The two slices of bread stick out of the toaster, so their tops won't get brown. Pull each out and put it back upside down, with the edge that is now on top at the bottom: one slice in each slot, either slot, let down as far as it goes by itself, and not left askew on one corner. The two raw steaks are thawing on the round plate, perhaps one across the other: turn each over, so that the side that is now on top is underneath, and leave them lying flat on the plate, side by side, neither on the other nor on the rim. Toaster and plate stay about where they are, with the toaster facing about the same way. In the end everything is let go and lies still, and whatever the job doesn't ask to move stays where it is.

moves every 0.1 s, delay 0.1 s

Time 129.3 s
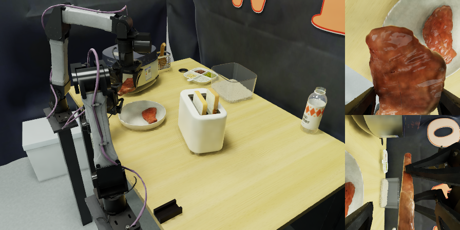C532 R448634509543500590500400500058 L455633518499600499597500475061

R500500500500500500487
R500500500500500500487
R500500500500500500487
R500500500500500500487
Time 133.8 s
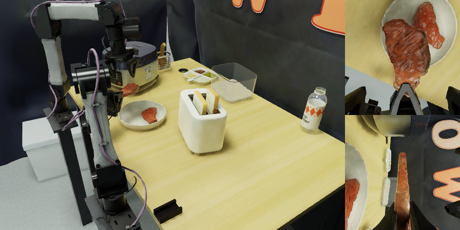C532 R449637509543504590498400505010 L451621518511599498588489454083

R500489501505500503500 L494495499502513495500
R499489501508500508500 L497493500502511494500
R499489501510500514500 L498495500502511495500
R499489501513500519500 L497495499502512494500
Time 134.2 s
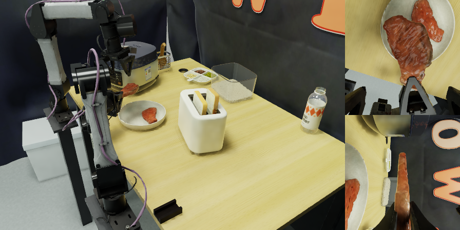C532 R449637509543504590500400504010 L448619517515599497582486445083

R500490501514501522500 L496494499502513494500
R500490501513501520500 L497494499501511494500
R500489501520501535500 L500496499501508496500
R500490501527501551500 L502499499500505497500
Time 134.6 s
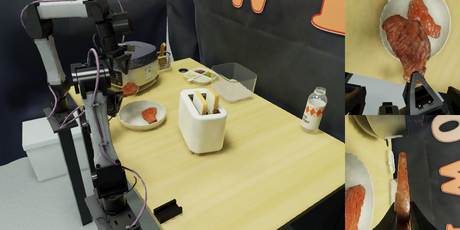C532 R449636509543504590517402496010 L447617518519598497576483437083

R500489501533501564500 L503501498500503498500
R500489501537501571500 L502501498
R501489501538501575500 L502501498
R501490501539501576500 L502501499
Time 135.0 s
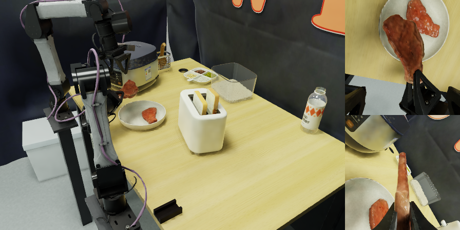C532 R449636509543504590567431471010 L447617518519598497575483436083

R501490501539501577500 L502501498
R500489501539501578500 L502501498
R500489501540501578500 L502501498
R500490501540501578500 L502501498
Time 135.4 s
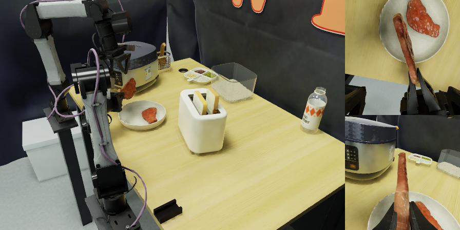C532 R450636508543504590590501457010 L447617518519598497575483436083

R500490501539501578500 L502501498
R500490501539501578500 L502501499
R500490501539501577500
R500490501539501577500
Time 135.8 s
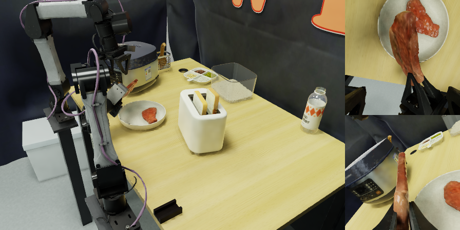C532 R450636508543504590563570467010 L447617517520598497574483435083

R500490501535501569500
R500490501532501561500
R500490501523501542500
R501490501516501527500
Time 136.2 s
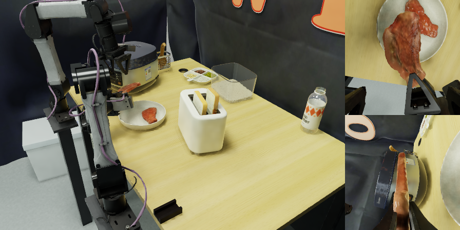C532 R451637508542503590513599490010 L447617517521598496574482435083

R501490501511501515500
R500490501508500509500
R500490501507500506500
R500490501506500505500
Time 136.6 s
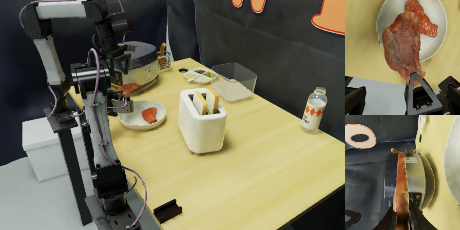C532 R450637508542503590504600495010 L447617517521598496574482435083

R500491501506500504500
R500491501506500504500
R500491501505500503500
R499491501505500503500
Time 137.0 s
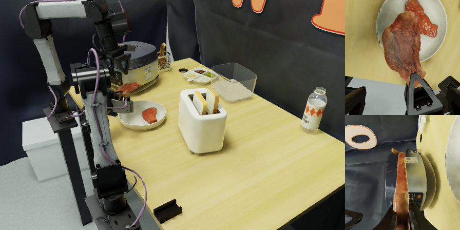C532 R450637508542503591503600496010 L447617517521598496574482435083

R499492501505500503500
R499492501505500503500
R500492501505500503500
R500492501505500503500
R500492501505500503500
R500492501505500503500
R499492501505500503500
R499493501504500503500
R499495501503500502500
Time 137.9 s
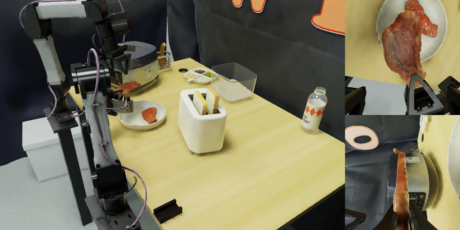C532 R450636508542501591501600498010 L447617517521598496574482435083

R500496501
R500496501
R500496501
R500497501
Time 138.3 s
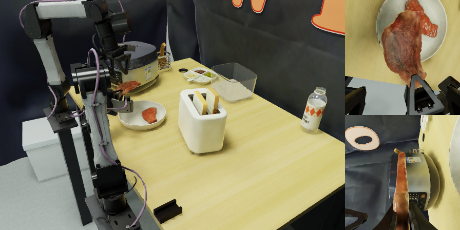C532 R450635508542501591501600499010 L447617517521598496574482435083

R500497501
R500497501
R499498501
R499498501
R499498501
R500498501
R500498501
R500497501
R500498501
R500498501 L503508501501500504500
R499498501 L507516503501499508500
R499498501 L510524505501499512500
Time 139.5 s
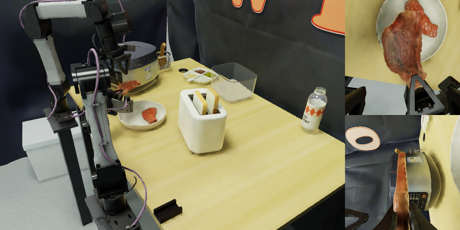C532 R450635508542500591500600500010 L448618517519598496574483435083

R500498501 L512528505501499515500
R500498501 L511525506501499513500
R500498501 L509520506501498511500
R499498501 L504512504501499507500
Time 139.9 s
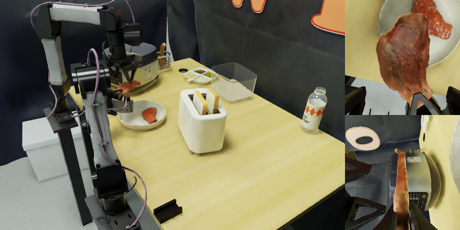C532 R450635508542500591500600500010 L451628518505600498576495435083

R500498501 L503510503500499505500
R500498501 L503510503500499503500
R500498501 L503509503500499503500
R500498501 L501513503500499504500
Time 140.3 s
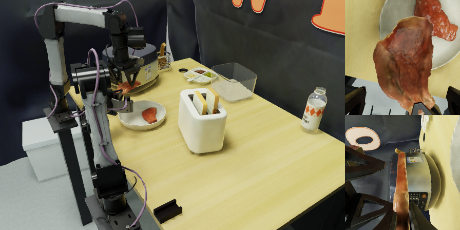C532 R450635508542500591500600500010 L452629518503600498576496435083

R500498501 L500514502500499503500
R500498501 L500515502500499503500
R499498501 L500514502
R499498501 L501513502
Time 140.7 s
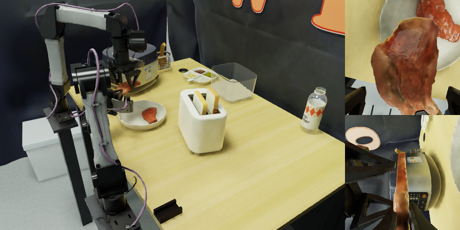C532 R450635508542500591500600500010 L452633518502600498576497436083

R500498501 L501514502
R500498501 L501510502
R500498501 L501507502
R500498501 L501505502
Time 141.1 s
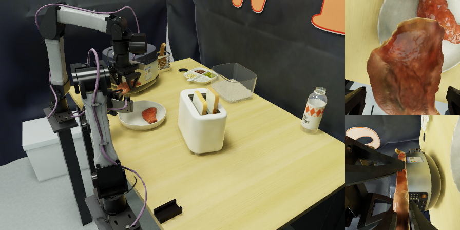C532 R450635508542500591500600500010 L452635518502600498576497436083

R500498501 L500505502
R500498501 L499505502
R500498501 L499505502
L499505502
L499504501
L499504501
L499504501
L499504501
L499504501
L499504501
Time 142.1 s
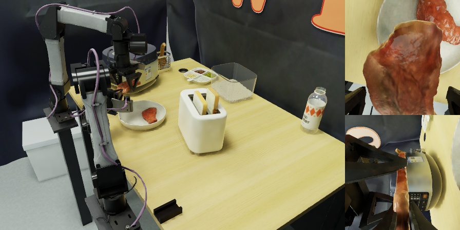C532 R450635508542500591500600500010 L452636519502600498577498436083

L499502501
hold
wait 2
L500500501500500500495
L500500500500500500495
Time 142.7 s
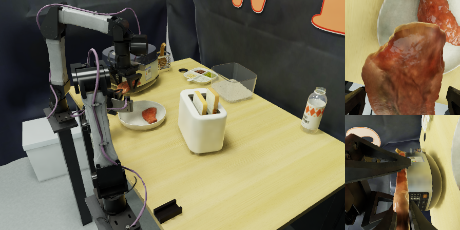C532 R450635508542500591500600500010 L452636519501600498577498436082

L500500500500500500491
L500500500500500500491
L500500500500500500491
L500500500500500500491
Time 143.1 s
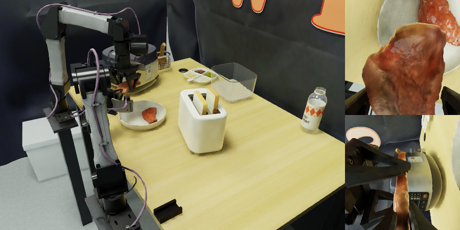C532 R450635508542500591500600500010 L452636519501600498577498436070

L500500500500500500491
L500500500501500500491
L500500500501500500491
L500500500501500500495
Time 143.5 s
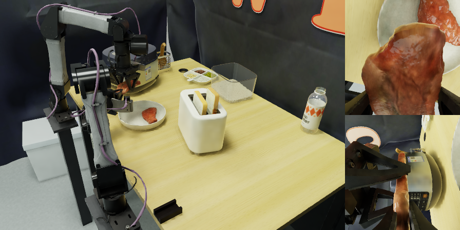C532 R450635508542500591500600500010 L452636519501600498577498436064

L500500500501500500495
L500500500501500500495
L500500500501500500506
hold
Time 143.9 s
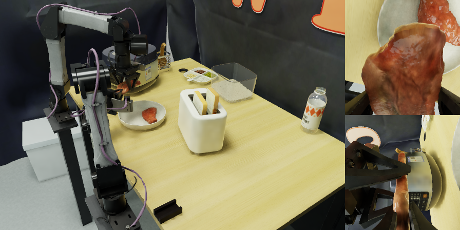C532 R450635508542500591500600500010 L452636519501600498577498436064

hold
R500500500500501500530
R500500500500501500530
R500500500500500500519
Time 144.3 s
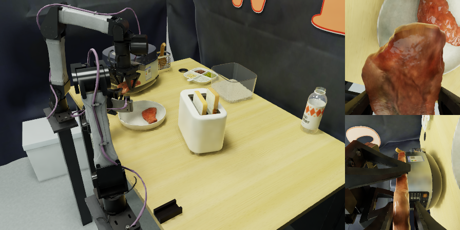C532 R450634509542499591500600501039 L453636519501600498577498436064

R500502499
R500504499
R500504498
R497504490
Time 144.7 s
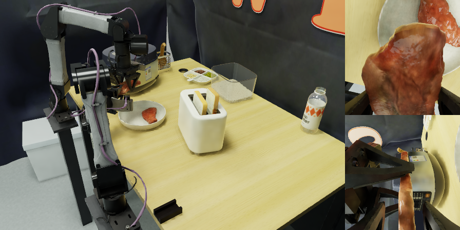C532 R450634509542498591499600502039 L453636519501600499577498436064

R493504482
R490505471
R485502463
R483498458
R485496456
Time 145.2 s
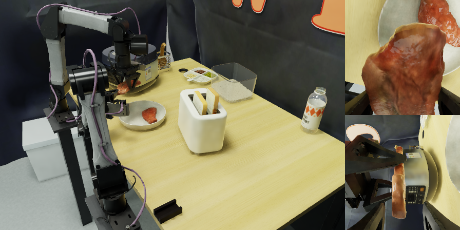C532 R445636500540500592500600500039 L453636519501600499577498436064

R492497467500503500500
R494499466500504500500 L501504499499493501500
R493500463499504500500 L502510498499486501500
R494502468498503499500 L502509498499487501500
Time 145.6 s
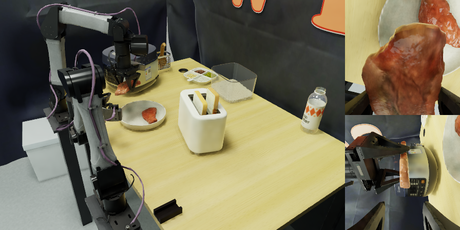C532 R440635490540499592499600501039 L453637519500600499580499440064

R498500479499503499500 L502512497499484501500
R505500490499504500500 L504512496500481500500
R506503493498503499500 L505516495500477500500
R506503494498503498500 L505517494500475501500
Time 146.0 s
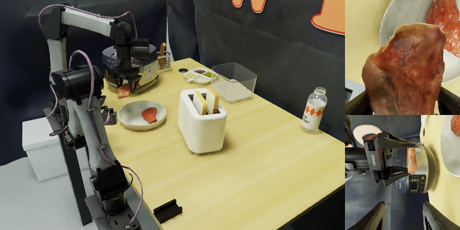C532 R438634486541499591498600502039 L453641519499600499589500455064

R505504495498502498500 L505517495499475501500
R505504495498502498500 L506517495499474500500
R504504495497501498500 L505516495499474500500
R504505495497501497500 L505517494499474500500
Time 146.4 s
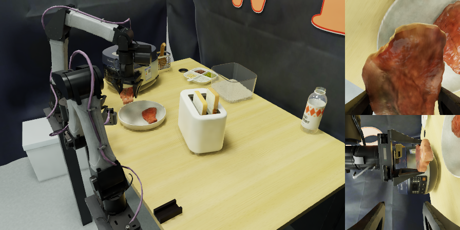C532 R438633486542498591497600503039 L454646518498600500597502478064

R504505495496501497500 L505517493499474500500
R504505495496501497500 L505517493499474501500
R503506495496501497500 L504512494499481500500
R503506495497501497500 L503511494499485500500
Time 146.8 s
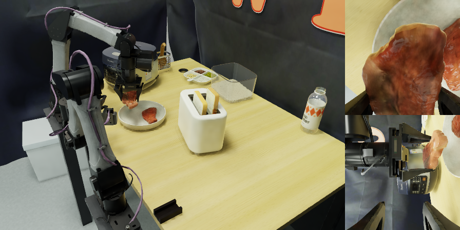C532 R438633486542498591497600503039 L456651517497600500600503501064

R503506495497501497500 L501510494499488500500
R504506495496501497500 L501510494499490501500
R504507495496501497500 L500508496498493501500
R504507495496501497500 L499508496498495501500
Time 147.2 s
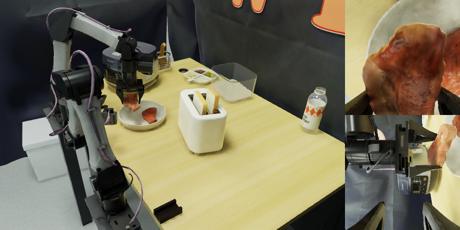C532 R438633486542498591497600504039 L457654517497600500599503512064

R504507495496501497500 L498509496498497500500
R504507495496501497500 L498510496498497501500
R504507495496501497500 L499509496
R503507495496501497500 L500506496
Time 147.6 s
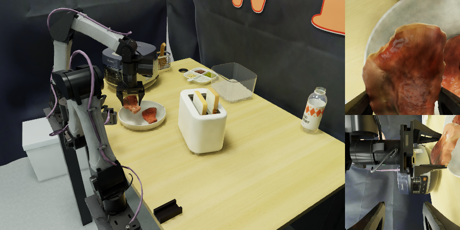C532 R438633486542498591497600504039 L456656517497600500599503515063

R503507495496501497500 L499504496
R503505496497501497500 L498503496
R503504496497501498500 L497502496
R503504496497501498500 L497502496
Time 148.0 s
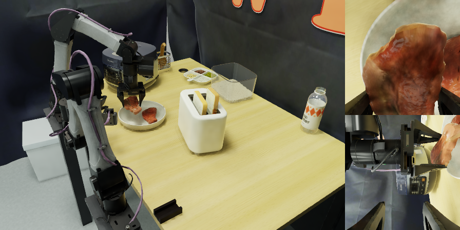C532 R439634486542498591498600503039 L457656517498600500599502515063

R503504496497501498500 L497502496
R502504497497501498500 L497502497
R502504497498501498500 L497502496
R502503497 L497502496
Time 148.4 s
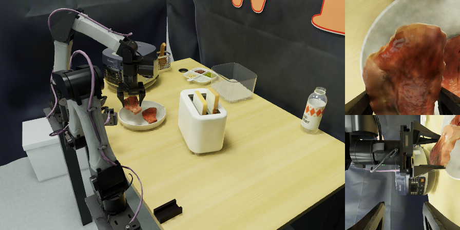C532 R439634486543499591499600502039 L457656516498600500599502515063

R501503498 L497502496
R501503498 L497502496
R501502498 L497502496
R501502498 L497502497
R501502498 L497501497
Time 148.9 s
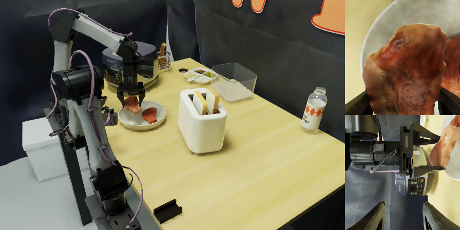C532 R439634485543499590499600502039 L457657516497600499599503515063

R501502498 L498501498
R501502498
R501502498
hold
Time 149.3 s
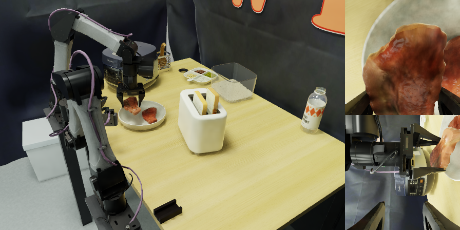C532 R439635485543499590499600501039 L456657516497600498599504515063

hold
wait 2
L502505498500497497500
L505510498501494495500
L505514498501494495500
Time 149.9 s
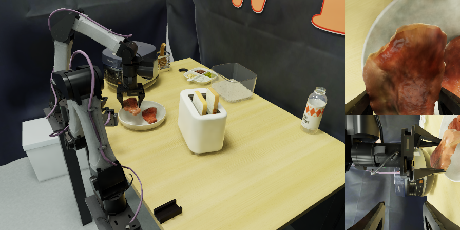C532 R440635485543499590499600501039 L455659515496600498598504517063

L509514499501495494500
L509514500501497495500
L508514501501498496500
L507511502501499497500
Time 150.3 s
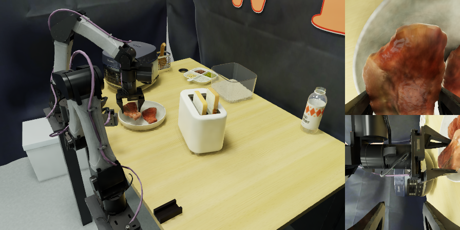C532 R440635485543499590500600501039 L456664515499600498598501521063

L506509502501499497500
L506508502
L505509502
L504507502
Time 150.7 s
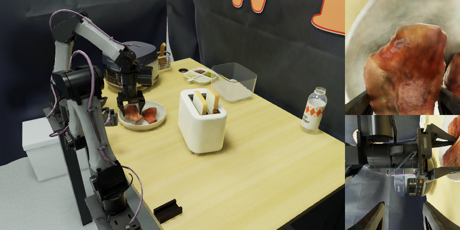C532 R439635485543499590500600501039 L457667514501600498598500521063

L503507502
L503507502
L503507502
L503505502
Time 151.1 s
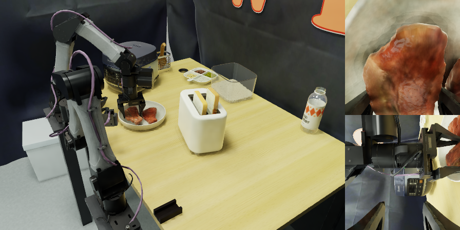C532 R439635485543499590500600501039 L457669514501600498598499521063

L503502502
L503500502
L502500502
L502500502
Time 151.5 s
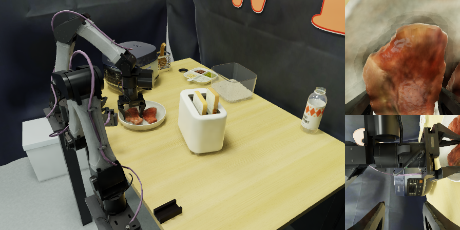C532 R439635485543499590500600501039 L457670514502600498598499522063

L501500502
L501500502
L501500502
L501500502
L501500502
L501500502
L501500502
L501500502
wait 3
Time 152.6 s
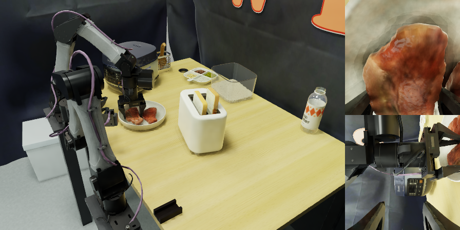C532 R439635485543499590500600501039 L457670515502600499598499522063

hold
L501500500500500500514
L501500500500500500510
L501500500500500500505
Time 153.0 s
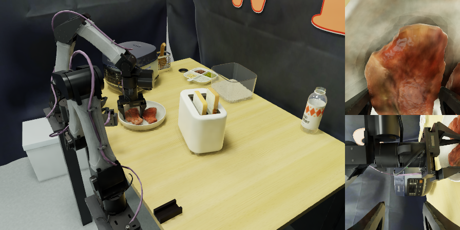C532 R439635485543499590500600501039 L457670515502600499598499522075

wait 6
L502494500500500498500
L504488500500500496500
L505480500500500495500
L506471500499500495500
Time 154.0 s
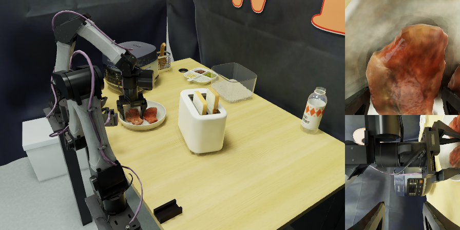C532 R439635485543499590500600501039 L457670515502600499598499522073

L510459502499500495500
L512452504500500496500
L515448507
L515447510
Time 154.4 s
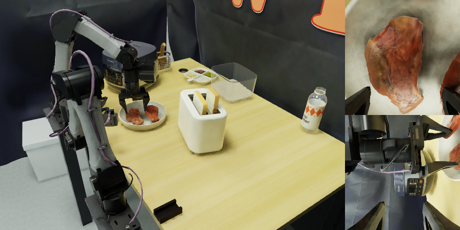C532 R439635485543499590500600501039 L463659514507600498597494522073

L512449515501501502500
L508455516501501505500
L501472514501502508500
L495484511501502509500
